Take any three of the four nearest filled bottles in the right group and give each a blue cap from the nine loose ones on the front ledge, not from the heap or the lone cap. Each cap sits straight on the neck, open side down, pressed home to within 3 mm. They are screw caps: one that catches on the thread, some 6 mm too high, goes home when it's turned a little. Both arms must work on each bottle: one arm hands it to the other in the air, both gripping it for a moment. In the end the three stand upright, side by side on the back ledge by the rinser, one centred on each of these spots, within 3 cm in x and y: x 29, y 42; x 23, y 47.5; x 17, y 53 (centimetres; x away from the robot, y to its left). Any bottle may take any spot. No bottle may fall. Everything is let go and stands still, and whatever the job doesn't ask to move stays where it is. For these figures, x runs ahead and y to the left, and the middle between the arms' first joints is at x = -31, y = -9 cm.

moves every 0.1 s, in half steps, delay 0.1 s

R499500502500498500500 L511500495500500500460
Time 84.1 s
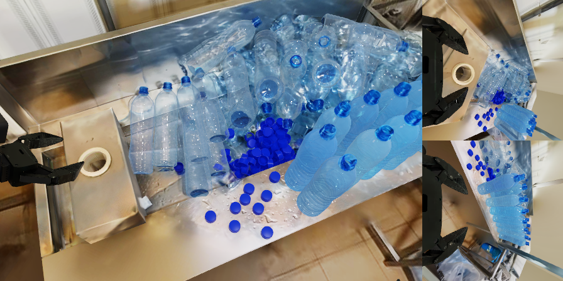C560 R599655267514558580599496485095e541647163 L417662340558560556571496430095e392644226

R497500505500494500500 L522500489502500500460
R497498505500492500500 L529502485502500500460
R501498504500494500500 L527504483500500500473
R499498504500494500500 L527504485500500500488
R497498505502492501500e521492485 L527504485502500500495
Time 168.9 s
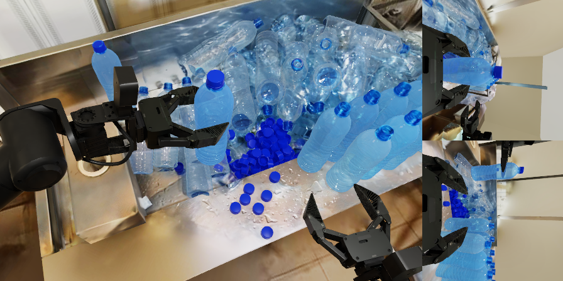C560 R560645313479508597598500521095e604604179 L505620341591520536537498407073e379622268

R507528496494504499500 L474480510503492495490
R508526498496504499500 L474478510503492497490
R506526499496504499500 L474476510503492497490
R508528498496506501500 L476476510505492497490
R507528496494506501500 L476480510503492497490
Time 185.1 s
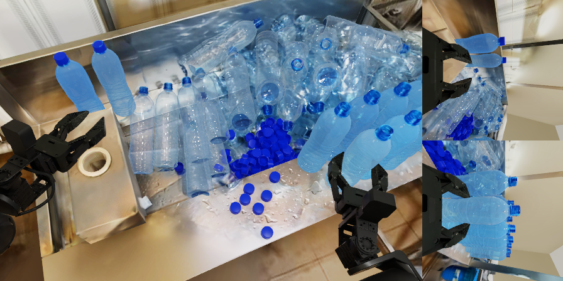C560 R593666340531511595595500469071e590626201 L424655363539524589592498460047e380635220

R502472501 L527504483
R503466503 L527506483498504500500
R503460505 L529506483499506502500
R502454508 L527506483
R504454509506500501490 L523504486499504502500
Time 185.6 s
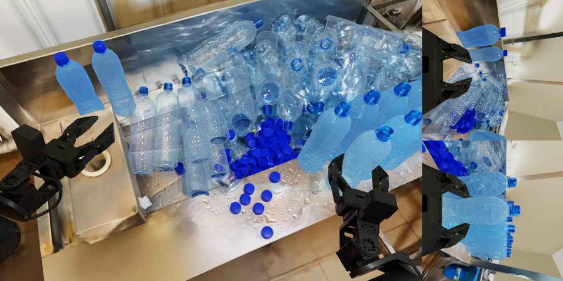C560 R593665338531513594595499469072e591625200 L431656359542525587590498457047e380634219

R502454508506500501490 L525504486
R500454508508500500490 L525504486496504501500
R498452509508498500490 L529504483
R497452507508498498490 L527502485499504502500e509506494
R499452506508498498490 L529504483
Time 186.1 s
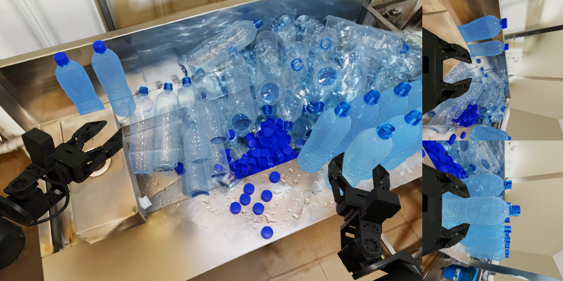C560 R591662338529514595596499471072e593623199 L437657355544528585589499455047e380634218

R497454507508498500490 L529502485498504500500
R497454507506498501490 L527502485498506500500
R498456509506496501490 L524502488
R496456509508496498490 L525502486498504500500
R494460508508496498490 L527504483
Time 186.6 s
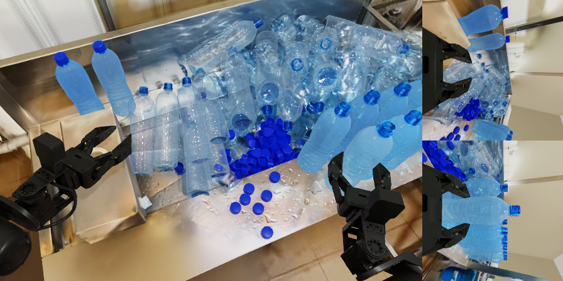C560 R590659337526514595596499473072e595621198 L443658352547529583588499452047e382635217

R489462507508494500490 L527504483499504502500
R487464505508494500490 L529506483499506502500
R487466505506494501490 L527504485
R485468506506494501490 L527504485498504500500
R487468505506494499490 L529504483496504501500
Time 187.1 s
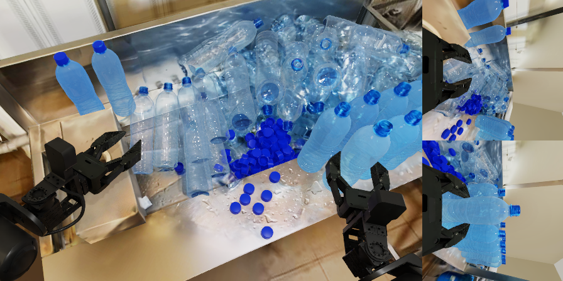C560 R586658336522514597598500478072e596620196 L449658348549531582586499449047e382635217

R489466505506494499490 L525502486498504500500
R489466505508494500490 L526500488500506502500
R489464507508494500490 L526502488
R487468505506494501490 L527502485499504502500
R486470503506494499490 L529502483
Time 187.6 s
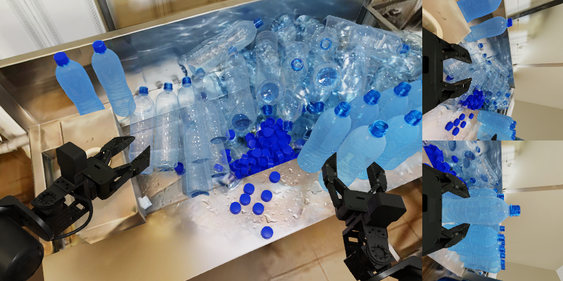C560 R583657335516513598599500483072e596619195 L455660344551533580584499446047e382635217

R485468506506494501490 L530498487498504500500e509508502
R487466505506494501490 L529500485498506500500
R487466505506492501490 L530498487
R489468505508494500490 L526502488500504500500
R489468505508496500490 L526502488498504500500
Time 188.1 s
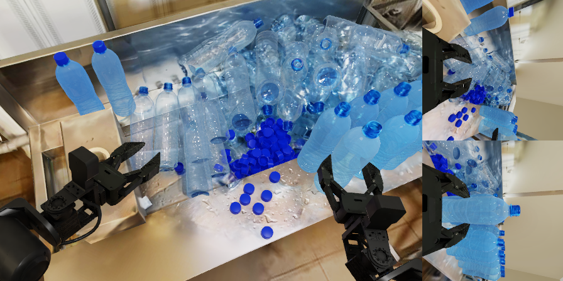C560 R579656334511514598599500489072e597617194 L462660340553535577583499444047e383636217

R485466506508494500490 L526502488499504502500
R482468504506492501490 L530500487
R486468503506494501490 L530502487500504502500
R487468505506494501490 L529502485498506500500
R487468505506494501490 L528500487
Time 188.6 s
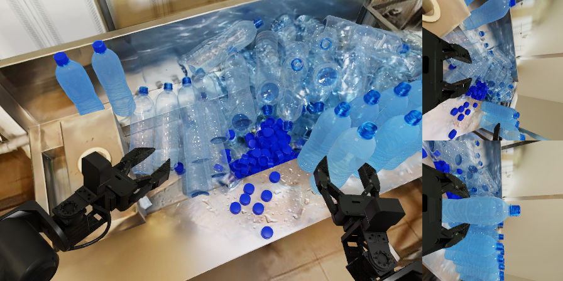C560 R576655334505513599600500494072e598617193 L468662337555537575581499441047e384637218

R487468505506494501490 L528500487500504502500
R487466507506494501490 L526502488499504502500
R487466507506494501490 L526502490499504502500
R487466505508494500490 L528502489500504500500
R487466505508494500490 L530502487500506500500
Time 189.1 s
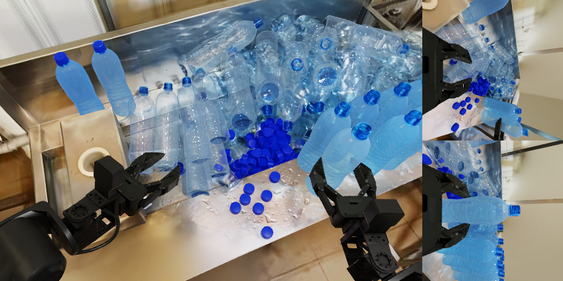C560 R572655333500514599600500500072e598616193 L474663333556539573579499439047e385638220

R485466506508494500490 L528504487
R484466504506494501490 L526504490499504502500e516512507
R484464504506492501490 L530504487
R485466506506492501490 L532500488500504500500
R489466507508494500490 L528502489
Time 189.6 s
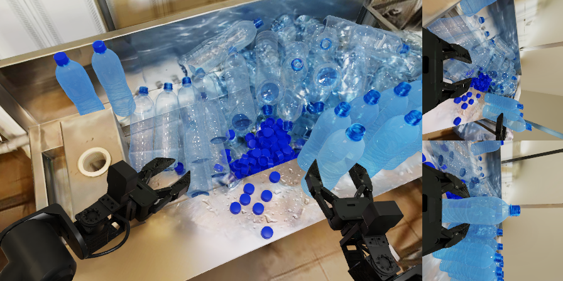C560 R568654332494514599600500506072e599615192 L481665330558541570577499436047e387640222

R487466507508494500490 L524504490499504502500
R485466506508494500490 L526506490
R485464506506494501490 L529502491500504500500
R485464506506494501490 L530506489500504500500
R485464506508494500490 L526508490499504502500
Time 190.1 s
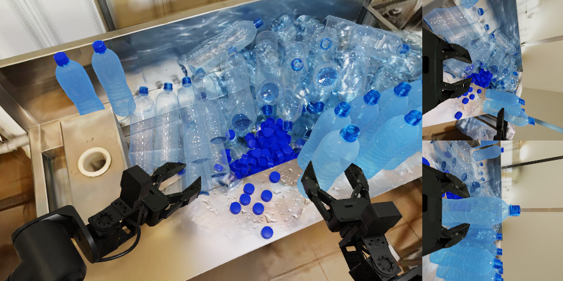C560 R565653331489514598599500511072e599614192 L487666327560542568575500434047e389642224

R485466506508494500490 L528510487
R485466506506494501490 L529506491498504500500
R487464505506494501490 L526508490
R487466505506494501490 L525508494498504500500
R485468506508494500490 L527510492
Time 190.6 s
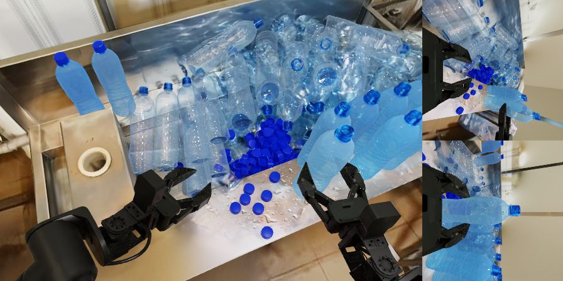C560 R561652330484514598599500516072e600613191 L494668324561544566573499432047e392644226

R483468506508494500490 L527510494500502502500
R483468506507494503490 L529512491499504502500
R483468506507494503490 L529512491
R483468506506492501490 L527510492498502500500
R485468506508492500490 L526512490498504500500
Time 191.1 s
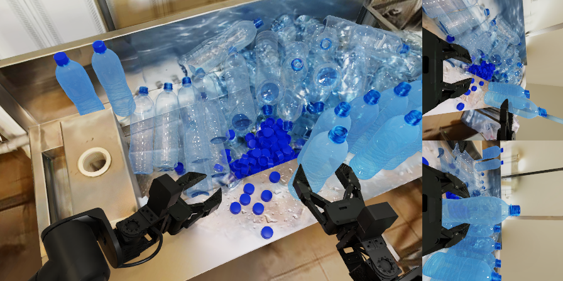C560 R557652329479514597598501522072e600613191 L500671322562546563572500430047e395646228

R487468507508494500490 L525510494
R487470507506496501490 L525510494499502502500e521510503
R485472506506496501490 L527512492499504502500
R482472504509494502490 L527512492
R483474506509494502490 L527514494
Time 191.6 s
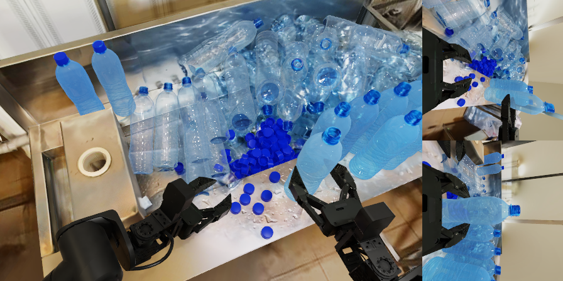C560 R554652328474514596596500526072e600613191 L506674319563548561570500428047e399648230

R483476506507496503490 L527514494498502500500
R482478504506496501490 L527514492499504502500
R481476505506494501490 L525512494
R481476505507494503490 L525512494499504502500
R485476506507496503490 L518514496
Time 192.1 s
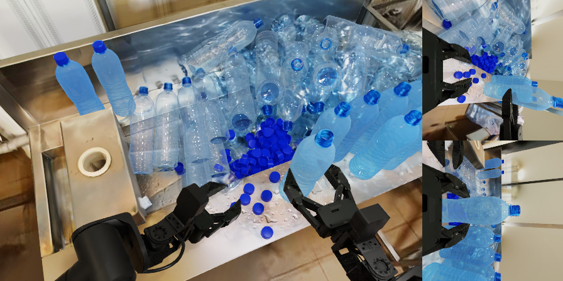C560 R550653328470513594595500530072e600614192 L512678317564549559568500427047e403649231

R487476507506496501490 L510516500
R487476505506496501490 L508520498
R489476507507496503490 L507518496
R490474509507498503490 L507516496
R492474508507498503490 L507516496
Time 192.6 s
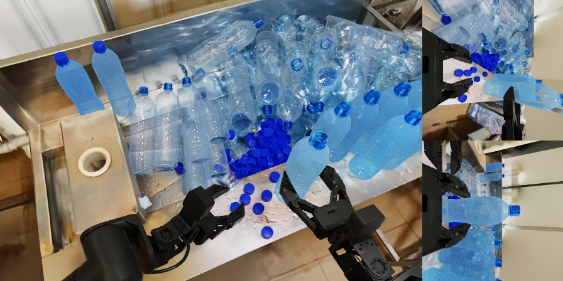C560 R548654327467514593594500533072e599614192 L514682317564550559568500426047e404650232

R491474506506498501490 L505516497
R491474506506498501490 L505514497
R492474508507498503490 L505512497
R492474508507498503490 L505512497
R492474508507498503490 L504512499
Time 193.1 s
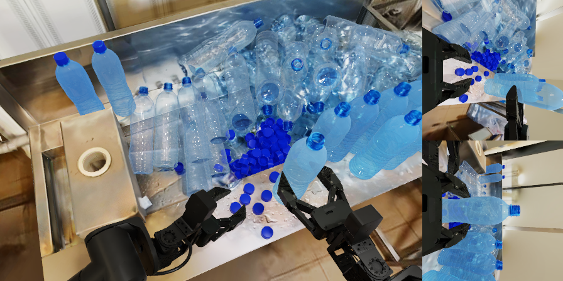C560 R546655327466514593594501535072e599615192 L515685316564550559567500426047e404650232

R491474506506498501490 L504512499e496498509
R491474506506498501490 L505510497e496498511
R491472506507498503490 L504510499500502502500
R492472508507498503490 L504510501
R492472508509498502490 L502510501
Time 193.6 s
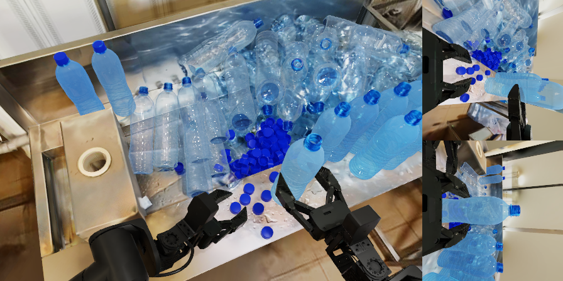C560 R545655326464514592593501536072e599615193 L516687316564550558567500426047e404650233

R492474508507498503490 L504510499
R494474508506498501490 L504510499
R496474507506498501490 L502506500
R496472507507498503490
R498470509507500503490
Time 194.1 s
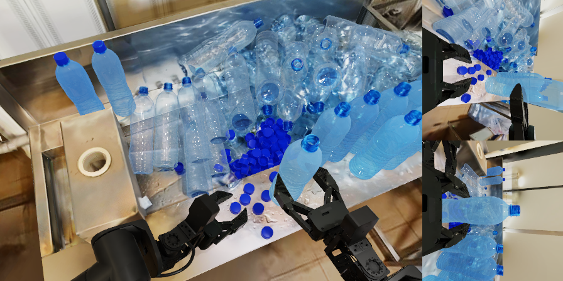C560 R544656326463514592593501537072e599615193 L516689315564550558567500426047e404650233

R498470511507500503490
R498470509507500503490
R498470509507500503490
R498470509506500501490
R498470509506500501490
R498470511509500502490
R498470511509500502490
R498472509507500503490
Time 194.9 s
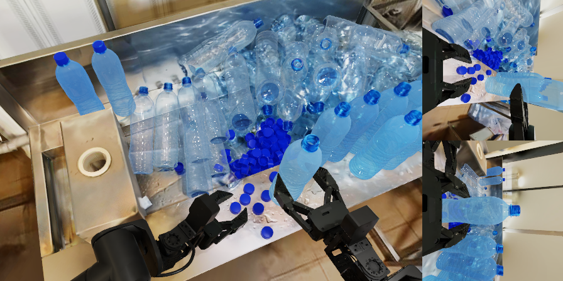C560 R544655326463513592593501537072e599615193 L516689315564550558567500426047e404650233

R497472507
R497472507506500501490
R497472507506500501490 L500512502500496500500
R498472509506500501490 L499524504500490500500
R498472509507500503490 L500530500498488500500
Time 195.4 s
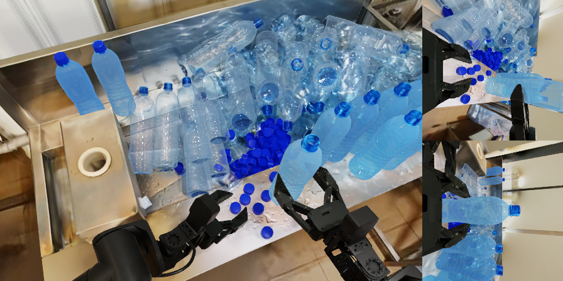C560 R544655326463513592593500537072e599615193 L516690316563550560568501427047e405650232

R498472509507500503490 L499532494498492500500
R498472509507500503490 L499532496498494500500
R498472509507500503490 L497532497
R498472509507500503490 L499522496e496498507
R498472509507500503490 L499516496e492498510
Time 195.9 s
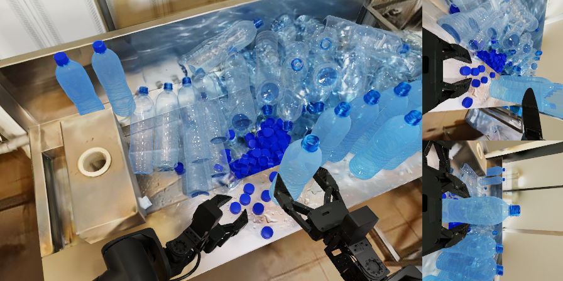C560 R544656326463513592593500537072e599615193 L517697316560550563573500431047e407651230

R498472509507500503490 L498508500500500500460
R498472509507500503490 L498502500500500500460
R499478506 L498502500500500500462
R499482506 L498502500500500500470
R499488504 L498500500500500500470
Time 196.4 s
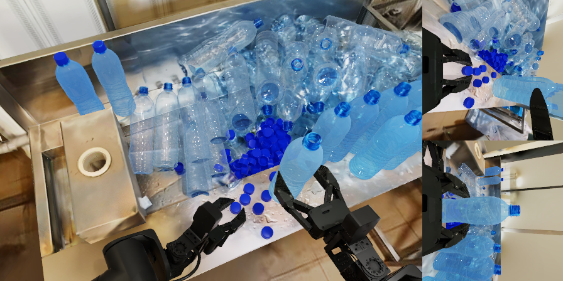C560 R544653327463511592593501537072e599615193 L516698316560550563573500431030e406650231

R499490502 L498500500500500500470
R499492502 L500452500501500498490
R500492502 L500404500505500495490
R500492502 L505376505510504491490
R500492502 L507380503510508491490
